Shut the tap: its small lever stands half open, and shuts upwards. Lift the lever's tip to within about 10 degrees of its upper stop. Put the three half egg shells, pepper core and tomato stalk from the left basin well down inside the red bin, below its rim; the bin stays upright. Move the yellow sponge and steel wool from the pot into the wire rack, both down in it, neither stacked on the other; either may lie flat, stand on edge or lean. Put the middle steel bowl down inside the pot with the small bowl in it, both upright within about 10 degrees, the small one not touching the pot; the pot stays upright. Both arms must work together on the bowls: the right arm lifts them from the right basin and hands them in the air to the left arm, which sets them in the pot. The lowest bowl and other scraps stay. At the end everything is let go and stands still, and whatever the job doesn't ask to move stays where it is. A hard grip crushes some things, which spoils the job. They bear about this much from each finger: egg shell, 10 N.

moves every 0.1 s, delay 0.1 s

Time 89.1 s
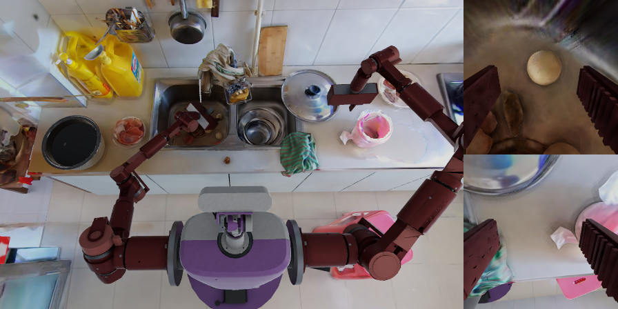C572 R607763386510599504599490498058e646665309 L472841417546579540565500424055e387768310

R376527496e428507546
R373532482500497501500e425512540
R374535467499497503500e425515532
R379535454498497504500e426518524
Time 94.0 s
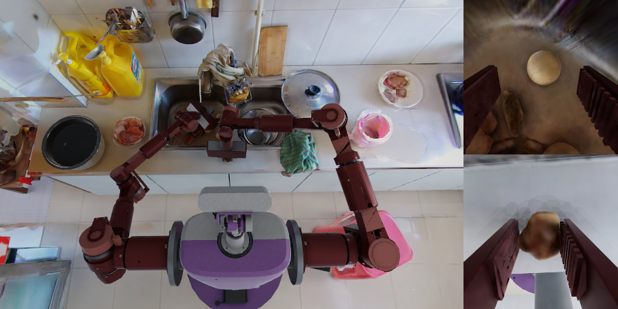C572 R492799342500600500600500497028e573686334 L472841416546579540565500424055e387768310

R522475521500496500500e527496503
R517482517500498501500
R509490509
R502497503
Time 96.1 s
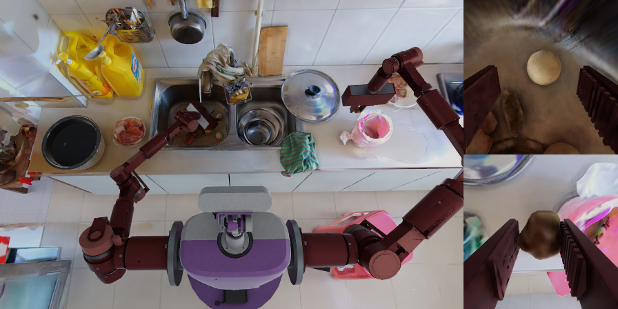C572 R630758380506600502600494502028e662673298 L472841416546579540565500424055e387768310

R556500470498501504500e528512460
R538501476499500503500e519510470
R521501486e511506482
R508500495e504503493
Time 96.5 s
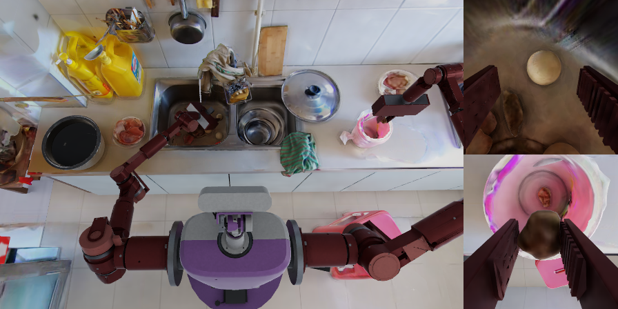C572 R651758369501600499600499502028e674677283 L472841416546579540565500424055e387768310

R502500499
hold
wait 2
R500522503e500506504
R500569507e501518512
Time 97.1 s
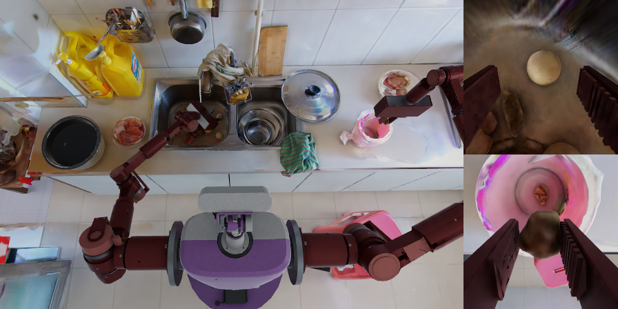C572 R652760369501600500600499502028e674679282 L472841416546579540565500424055e387768310

R501601503e501527517
R501583495e501523513
R500536495e500511505
R500507499
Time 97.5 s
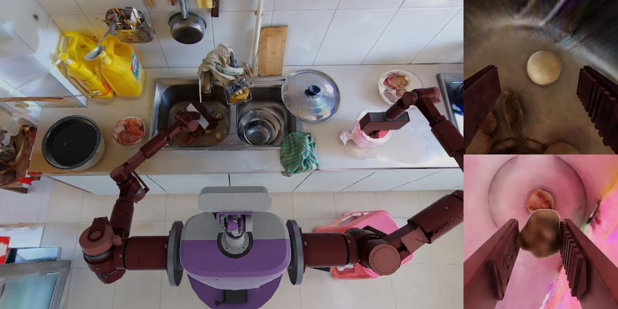C572 R653791369501600499600499503028e675686287 L472841416546579540565500424055e387768310

hold
hold
hold
R500500500500500501514
R500500500500500501507
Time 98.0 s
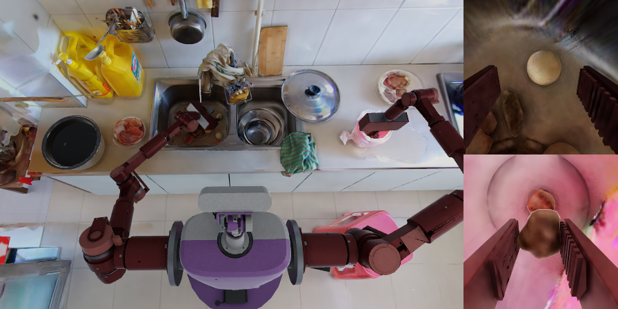C572 R652792369501600499600499502032e675687287 L472841416546579540565500424055e387768310

hold
hold
hold
hold
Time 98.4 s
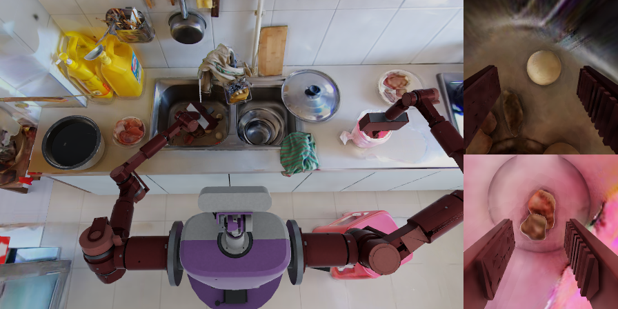C572 R652792369500600499600500502036e675687287 L472841416546579540565500424055e387768310

hold
R500489500
R500478500
R500465500
R500456500
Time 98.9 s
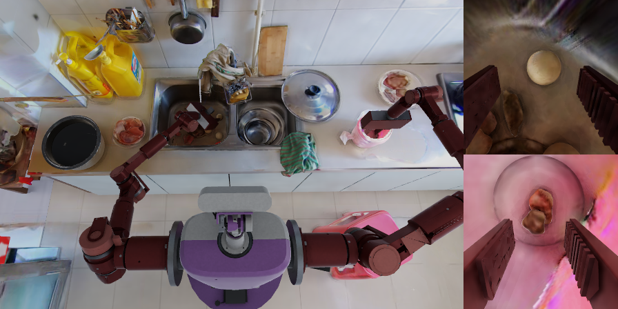C572 R653786369500600499600500502036e675685285 L472841416546579540565500424055e387768310

R498454500500500500513
R495454499500500500513
R495463499501500500514
R496471499501500500510
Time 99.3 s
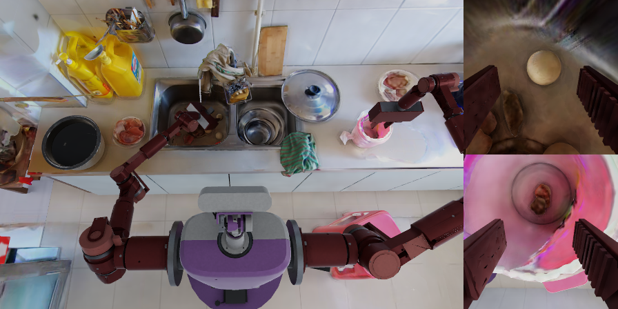C572 R652767368500600499600500502052e675681283 L472841416546579540565500424055e387768310

R498485499
R499497500
hold
hold
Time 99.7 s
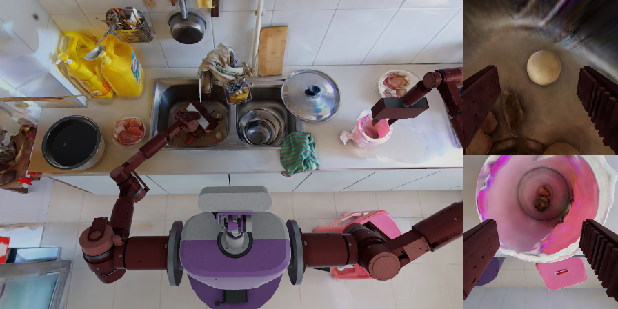C572 R651761368500600500600500502059e675679281 L472841416546579540565500424055e388768311

L504506503e507501501
L514518509e525501505
L520526511e536500506
L517520508e530499504
L508507503e513499502
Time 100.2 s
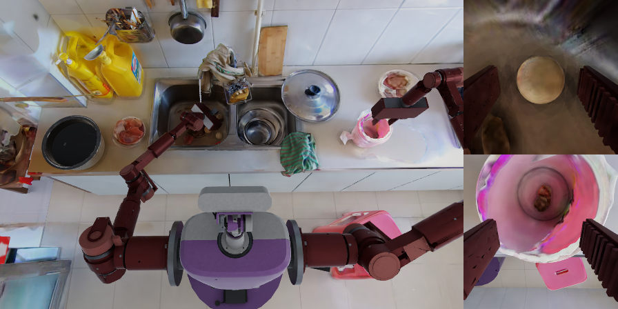C572 R651761368500600500600500502059e675679281 L477850419546579540565500424056e397768312

L502500500
hold
hold
hold
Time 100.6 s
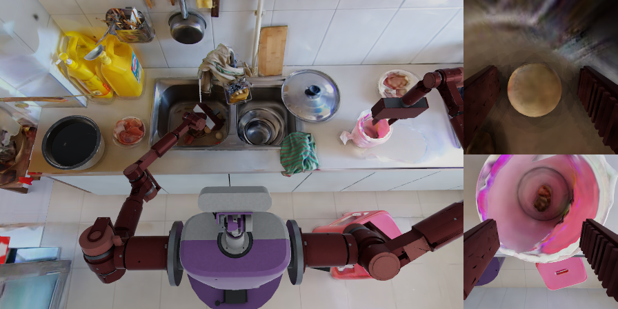C572 R651761368500600500600500502059e675679281 L479851420547579540565500424056e400768313

L500500501500500500481
L500500501500500500481
L501500500500500500494
hold
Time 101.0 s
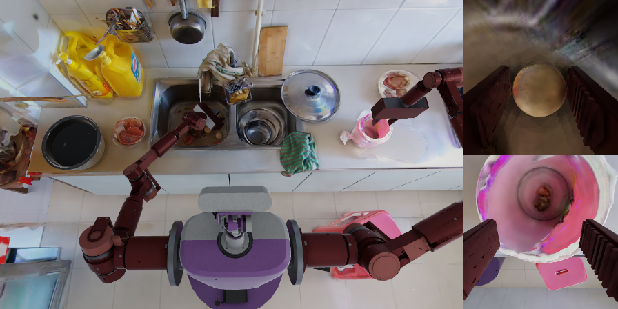C572 R651761368500600500600500502059e675679281 L479850420547579540565500424038e400768313

hold
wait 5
L500500500500500500506
L500500500500500500506
hold
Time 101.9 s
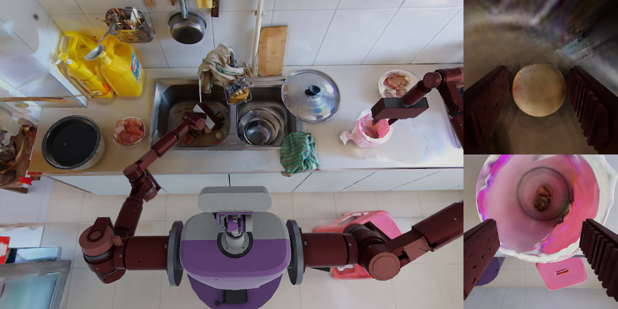C572 R651761368500600500600500502059e675679281 L478851420546579540565500424043e400768313

hold
hold
hold
L500500500500500500492
L500500500500500500492
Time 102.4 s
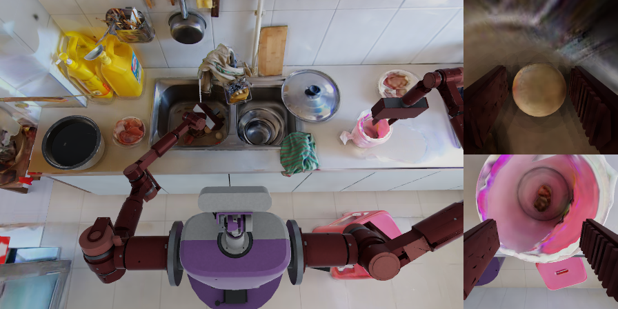C572 R651761368500600500600500502059e675679281 L478851420546579540565500424041e400768313

hold
hold
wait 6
L494489495
L488479490
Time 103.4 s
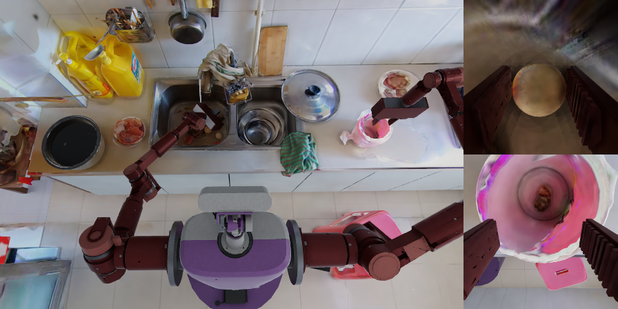C572 R651761368500600500600500502059e675679281 L478850419547579540565499424037e398768312

L481470484
L477462480
L482461475
L489462470
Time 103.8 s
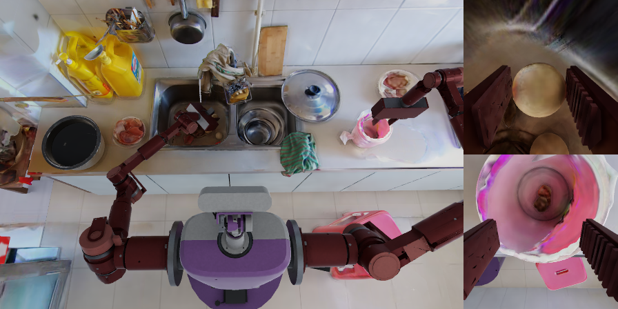C572 R651761368500600500600500502059e675679281 L472837414547579540565499424037e384768310

L498465466
L505467464
L507467463
L509467462
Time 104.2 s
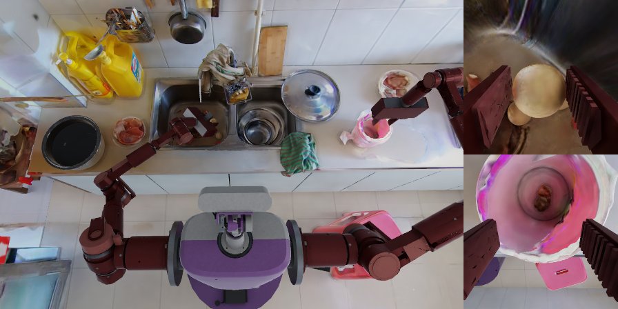C572 R651761368500600500600500502059e675679281 L472819397547579540565499424037e371768304

L509468462
L509468463
L511469463
L512469462
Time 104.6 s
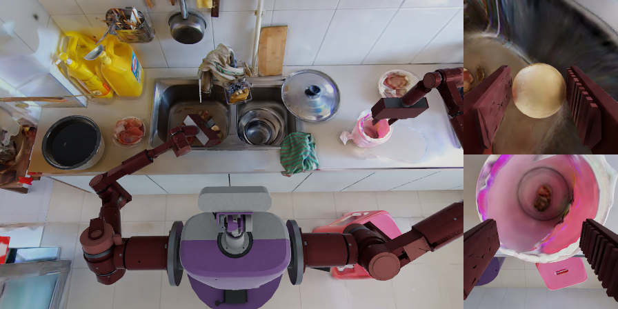C572 R651761368500600500600500502059e675679281 L477805380547579540565500424037e368768302

L513469462
L515470462
L516471462
L517470462
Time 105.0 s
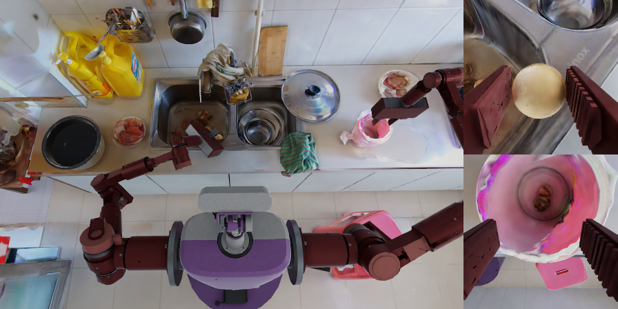C572 R651761368500600500600500502059e675679281 L482793364546579540566499425037e370769303

L519471462e524506506
L520472462e530508506
L517477468
L513481475501500499500
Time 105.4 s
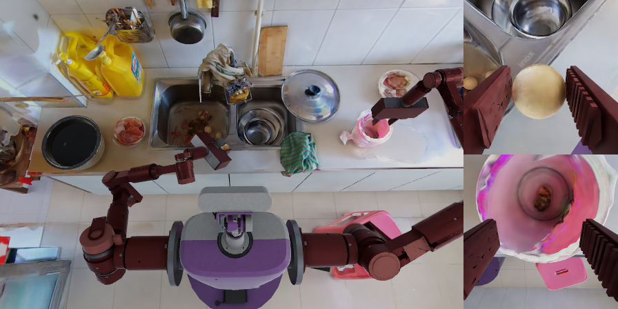C572 R651761368500600500600500502059e675679281 L490780348546579540565500424037e379770306

L507490488
L502498497
hold
hold
